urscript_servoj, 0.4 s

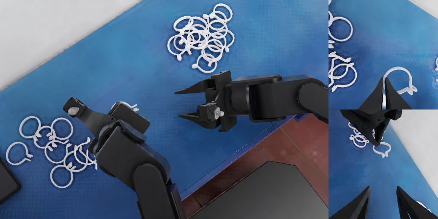R joints -4 15 27 -99 11 35 21, 489 -8 91, 56 67 -49, 82 -39 42, 41. L joints 7 1 -16 97 13 36 -71, 536 115 69, 48 -15 -87, 27 -91 31, 3. Torso joints 40. Base. Camera 325 151 885, 21 -15 -97, -57 -82 0
servoj([-0.0762, 0.2668, 0.4780, -1.7252, 0.1864, 0.6095, 0.3715]) # right
rq_move(151) # right
servoj([0.1284, 0.0142, -0.2828, 1.6902, 0.2323, 0.6197, -1.2316]) # left
rq_move(247) # left
set_torso([0.040])
set_base([0.000, 0.000, 0.0000])

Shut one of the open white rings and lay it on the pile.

servoj([-0.0848, 0.2552, 0.4855, -1.7056, 0.1973, 0.6037, 0.3638]) # right
servoj([0.1201, 0.0065, -0.3516, 1.6962, 0.2694, 0.6223, -1.2065]) # left
rq_move(255) # left
set_base([0.000, 0.000, -0.0006])
